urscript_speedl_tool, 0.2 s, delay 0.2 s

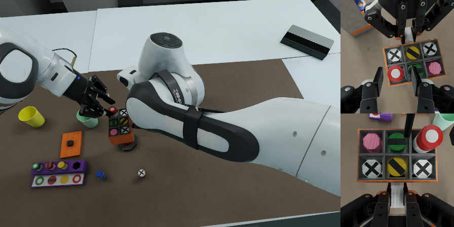R -124 583 309, -34 94 -8, -19 2 98, 19. L -198 521 332, 51 86 -1, 1 -1 -100, 45. Camera 810, 0 86 51, 100 0 0

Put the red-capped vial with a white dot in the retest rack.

speedl(in_tool([0.000, 0.000, 0.000, 0.00, 0.00, 0.00]), a=5) # right
rq_move(255) # right
speedl(in_tool([0.002, 0.002, -0.003, -0.01, 0.03, 0.01]), a=5) # left
rq_move(126) # left
